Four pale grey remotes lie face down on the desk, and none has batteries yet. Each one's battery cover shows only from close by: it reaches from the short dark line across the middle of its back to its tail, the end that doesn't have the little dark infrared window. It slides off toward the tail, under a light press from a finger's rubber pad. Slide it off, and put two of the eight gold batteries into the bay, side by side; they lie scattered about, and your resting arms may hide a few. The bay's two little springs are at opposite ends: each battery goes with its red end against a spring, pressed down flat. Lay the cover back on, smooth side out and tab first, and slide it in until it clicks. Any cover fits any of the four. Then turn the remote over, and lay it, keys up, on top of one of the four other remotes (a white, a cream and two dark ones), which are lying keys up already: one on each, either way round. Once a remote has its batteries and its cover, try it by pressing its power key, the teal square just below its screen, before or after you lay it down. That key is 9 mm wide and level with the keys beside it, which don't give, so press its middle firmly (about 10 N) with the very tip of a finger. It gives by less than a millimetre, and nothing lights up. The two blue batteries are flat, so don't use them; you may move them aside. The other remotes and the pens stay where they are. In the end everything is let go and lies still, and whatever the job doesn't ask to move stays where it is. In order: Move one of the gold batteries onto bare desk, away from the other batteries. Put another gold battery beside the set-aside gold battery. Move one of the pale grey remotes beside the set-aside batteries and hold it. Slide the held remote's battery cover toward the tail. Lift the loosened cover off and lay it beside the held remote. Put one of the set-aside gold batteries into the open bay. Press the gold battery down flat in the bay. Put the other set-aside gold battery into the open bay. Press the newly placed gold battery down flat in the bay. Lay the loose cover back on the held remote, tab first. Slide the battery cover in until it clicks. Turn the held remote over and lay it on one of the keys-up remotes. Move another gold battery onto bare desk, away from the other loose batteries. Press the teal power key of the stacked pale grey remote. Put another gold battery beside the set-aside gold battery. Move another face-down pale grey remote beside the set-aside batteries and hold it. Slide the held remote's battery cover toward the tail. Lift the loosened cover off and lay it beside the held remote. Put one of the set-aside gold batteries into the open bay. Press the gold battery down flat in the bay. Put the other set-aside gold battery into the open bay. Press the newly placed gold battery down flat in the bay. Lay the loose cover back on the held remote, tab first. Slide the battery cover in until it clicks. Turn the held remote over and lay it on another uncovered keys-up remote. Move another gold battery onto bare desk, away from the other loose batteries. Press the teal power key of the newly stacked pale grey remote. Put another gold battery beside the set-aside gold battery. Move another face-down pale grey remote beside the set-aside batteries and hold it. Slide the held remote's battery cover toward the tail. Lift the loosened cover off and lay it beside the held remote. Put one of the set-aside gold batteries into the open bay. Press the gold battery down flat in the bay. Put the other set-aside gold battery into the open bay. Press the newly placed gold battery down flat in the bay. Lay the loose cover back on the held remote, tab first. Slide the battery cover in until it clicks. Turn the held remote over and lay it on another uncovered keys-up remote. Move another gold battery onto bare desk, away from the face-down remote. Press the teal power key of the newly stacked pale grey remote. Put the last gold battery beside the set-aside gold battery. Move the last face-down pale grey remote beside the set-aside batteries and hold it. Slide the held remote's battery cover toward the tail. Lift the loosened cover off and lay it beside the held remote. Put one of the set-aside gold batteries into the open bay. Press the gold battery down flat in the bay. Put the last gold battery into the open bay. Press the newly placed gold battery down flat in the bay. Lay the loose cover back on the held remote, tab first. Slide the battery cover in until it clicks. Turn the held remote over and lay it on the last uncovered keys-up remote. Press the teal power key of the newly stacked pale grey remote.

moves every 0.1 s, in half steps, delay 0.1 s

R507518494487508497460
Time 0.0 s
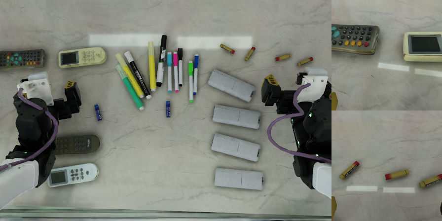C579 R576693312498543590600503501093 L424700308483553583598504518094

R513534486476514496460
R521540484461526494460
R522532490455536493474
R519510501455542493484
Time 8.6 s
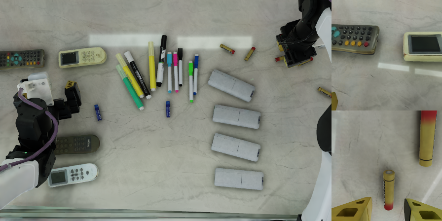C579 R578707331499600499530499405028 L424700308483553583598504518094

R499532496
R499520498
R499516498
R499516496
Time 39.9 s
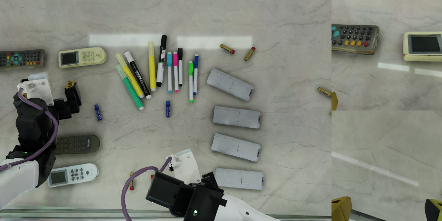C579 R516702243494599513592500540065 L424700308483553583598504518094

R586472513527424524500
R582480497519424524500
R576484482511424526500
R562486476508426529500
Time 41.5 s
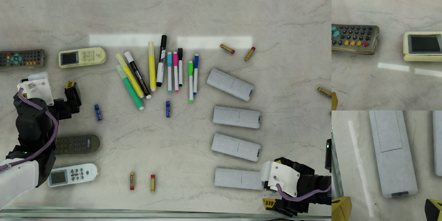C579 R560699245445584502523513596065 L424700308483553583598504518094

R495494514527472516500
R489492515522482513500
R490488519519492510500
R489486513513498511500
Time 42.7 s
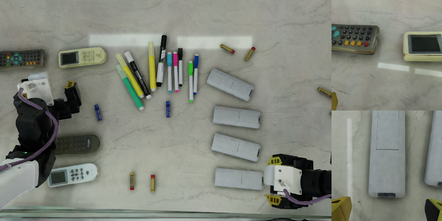C579 R560700249440580504508500600065 L424700308483553583598504518094

R496494493
R498498492
R499500496
hold
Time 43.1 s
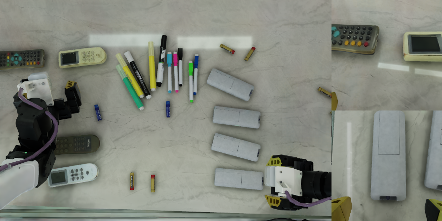C579 R560699248438578505508501600065 L424700308483553583598504518094

hold
hold
R497506511507504511500
R493512522514510523500
R493534522514512531500
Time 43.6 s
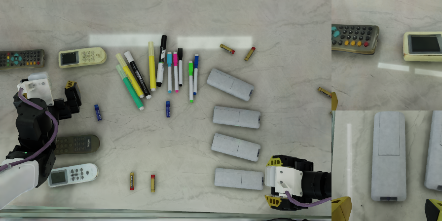C579 R559699248438578505509500600065 L424700308483553583598504518094

R494554524517510533500
R494556518514506521500
R493550512513500511500
R495532514513498503500
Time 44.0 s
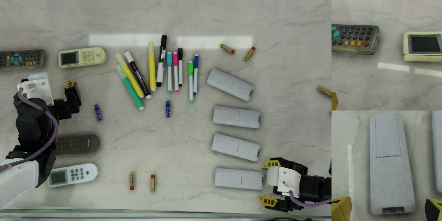C579 R558706247425566510517504598065 L424700308483553583598504518094

R496522509507498502500
R498514507
R499510504
R499508502
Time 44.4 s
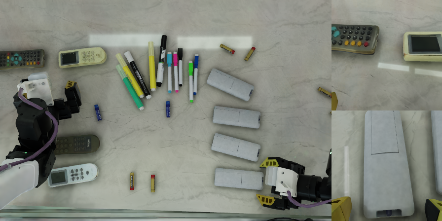C579 R557709248425565512517502599065 L424700308483553583598504518094

R499508502
R498508501
R498508501
R498506501
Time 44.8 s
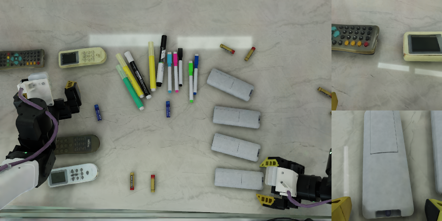C579 R557709248425565512517502599065 L424700308483553583598504518094

hold
hold
hold
hold
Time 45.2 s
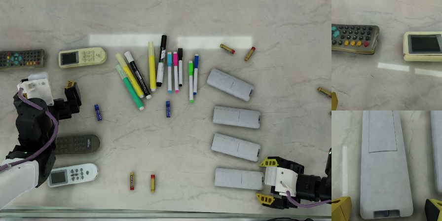C579 R557710249425564512517501599065 L424700308483553583598504518094

hold
R499500498498500501470 L500500500500500500460
R499500498498500501470 L500500500500500500460
R500500500500500500484 L500500500500500500460
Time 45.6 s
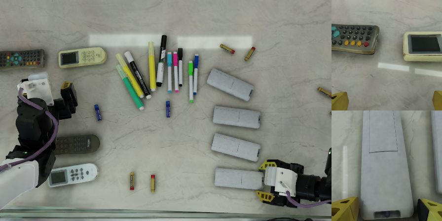C579 R557710248424564512517501599048 L424700308483553583598504518064

R500498500500500500491 L500500500500500500469
R500498500500500500491 L500500500500500500479
R500498500500500500491 L500500500500500500494
hold
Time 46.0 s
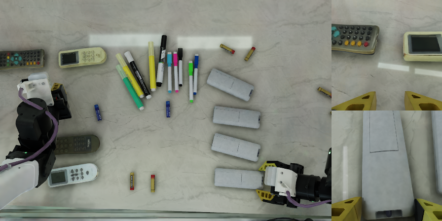C579 R557710248424564512517501599045 L424700308483553583598504518024

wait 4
R503480510501502498490
R506462517505502497490
R497448519505506497490
R486444516502510499490
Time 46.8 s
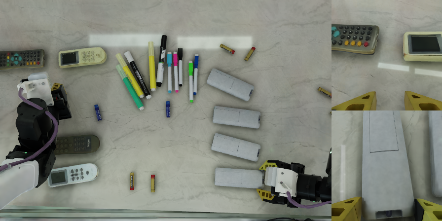C579 R557708249425565513516498599045 L424700308483553583598504518024

R468454519502516501490
R456464528507524504490
R450472538508534506490 L513514486489506497500
R451478552507542504490 L524528473478514493500
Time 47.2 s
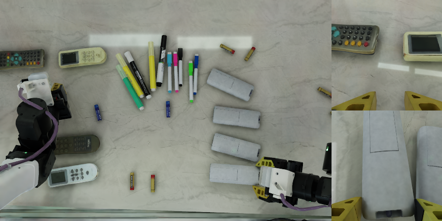C579 R552701251428566520517489598045 L424700308483553583598504518024

R455474567506552507490 L550532454462526483500
R458474575504558507490 L573528440454536475500
R457468581507566511490 L596510434448546466500
R455460588510568514490 L614502429442552461500
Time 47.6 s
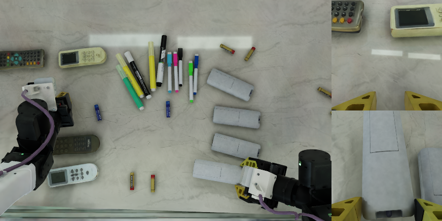C579 R542701252430566527527490596045 L429703302494565576600500508024

R447460592510572516490 L624496420438556458500
R442462596511574518490 L629494409431558458500
R420446597514572523490 L633492399426560461500
R402426602518572530490 L634486397423564464500
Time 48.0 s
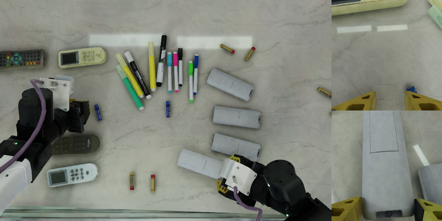C579 R532703254438570535543494590045 L446700296525579556597481485024

R393418596519566534490 L632490395418566472500
R384412594521562540490 L627498393413568477500
R403426579517550541490 L619500393415566483500
R416440565514540540490 L609496395416566489500
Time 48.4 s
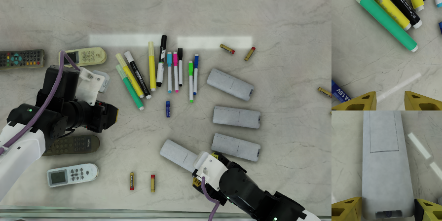C579 R520706256447574541558496582045 L467697290547587518585461465024

R450466554515532533490 L600496406426560492500
R472490542517524527490 L590498417433556495500
R487500538515520519490 L576504433447548495500
R498508532514518513490 L563506448457540495500
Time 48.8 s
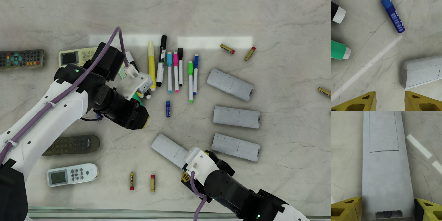C579 R514708258446571545564501577045 L485698285549585480572448453024

R503506528510516508490 L535508454468526496500
R508508525509516504490 L518510456472518497500
R510504522509516502490 L504504458477510498500
R512502522508516500490 L501502465479506497500
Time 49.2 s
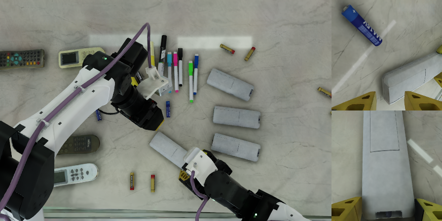C579 R513710259444569546565502576045 L492701283546583468565444449024

R514502521506516500490 L502498467481506497500
R514502521506516500490 L502496468481504497500
R514502521506516500490 L502496468481504499500
R514502521506516500490 L500496469481504499500
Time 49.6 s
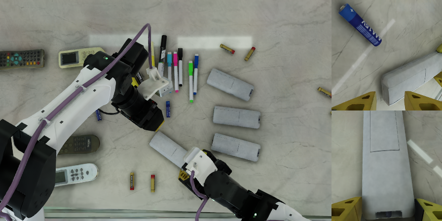C579 R513710259444568547565502576045 L492702283546582467564443448024

R513502519506514498490 L500498469481504499500
R512502515506512498490 L499496471481504499500
R511502512505508497490 L498496476485502500500
R508502508503504497490 L497494482490502501500
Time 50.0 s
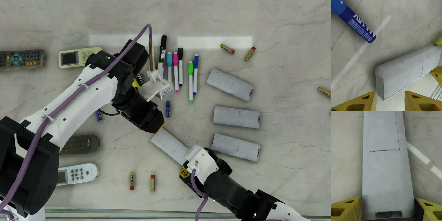C579 R514710261445567550568501573045 L493702281547580463563440450024

R505502505 L497496488
L498498494
hold
hold
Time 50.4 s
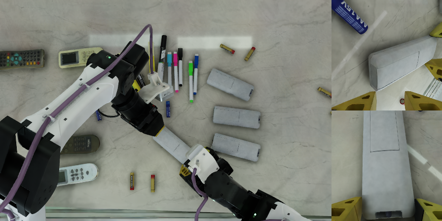C579 R514710262446566552570500571045 L493701279546578459562438452024

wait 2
L501510502
L503516503504500501500
L507530502
L509542502
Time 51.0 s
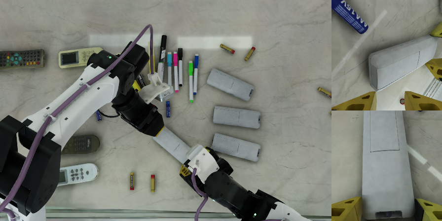C579 R514710262446566552570500572045 L493701278546578458562438453024

L504550501
L499554498
L498548501
L499542504
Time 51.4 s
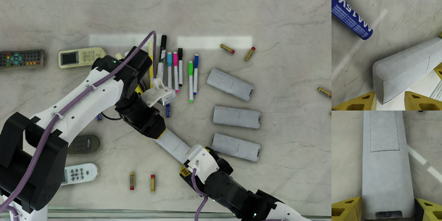C579 R514710262446566552569499572045 L493706277546578457562438452024

L499542504
L499544502
L496546501502496501500
L496550501
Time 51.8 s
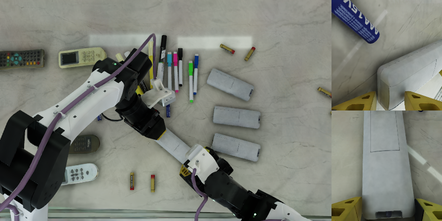C579 R514710262446566552569499572045 L494708277547578458561437452024

L494550500
L494550500503498505500
L494550500503498505500
L494550500504500507500
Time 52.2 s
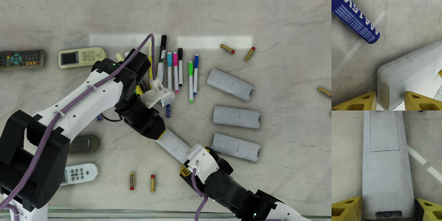C579 R514710262446566552569499572045 L494708277548577458561436453024

L494548500504500507500
L494548500504500507500
L494548500504500507500
L494548500504500507500
L492550500504500507500
L490550503504500507500
L485552506504500507500
L480556509504500507500
L475558515506500507500
L468560521506500509500
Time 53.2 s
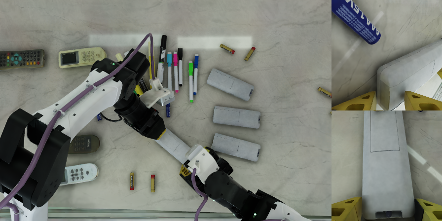C579 R514710262447566552569499572045 L494708277550575457560434454024

L463560524509502512500
L459562527510502514500
L454562530512502515500
L449560534513502519500
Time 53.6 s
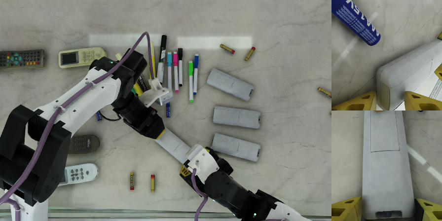C579 R514710262447566552569499572045 L494708277553572455557430456024

L447560536516502521500
L446560537514500523500
L447562534514500523500
L449562534515498525500
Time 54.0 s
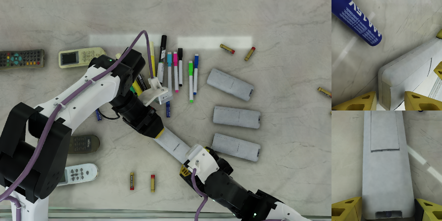C579 R514710262446566552569499572045 L493708278554570453554429456024

L450562531515498525500
L450562531515498525500
L450562531515498525500
L450562531515498525500
L450562531515498525500
L450562531515498525500
L445564535515498525500
L440566538515498525500
L440566538515498525500
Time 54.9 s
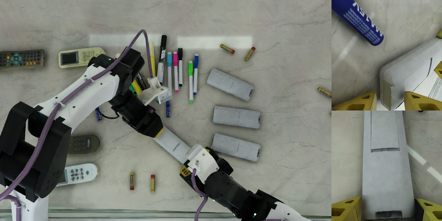C579 R514710262446566552569499572045 L493708278554570453554428456023

L445566535515500527500
L450566530515500527500
L451566527515500527500
L451566527515500527500
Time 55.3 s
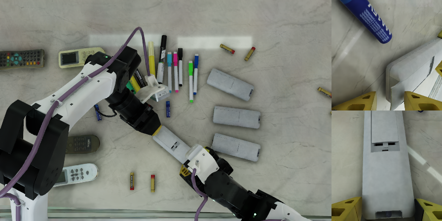C579 R514710262446566552569499572045 L492708279555569454554428456023

L451566527515500527500
L451566527515500527500
L451566527515500527500
L450566530515500527500
L448566530515500527500
L448562530515500527500
L450558530515500527500
L458542523515500527500
L469526516513500528500
L473502507512502530500
L479480497512506532500
L472470503525524533500
L469462506537542532500
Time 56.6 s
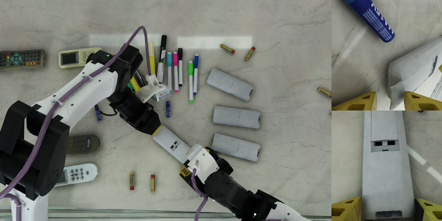C579 R514710262446566552569499572045 L491708280551572454556431455023

L474460511555572521500
L477462514567598510500
L489462513574616491500
L495460514574624477500
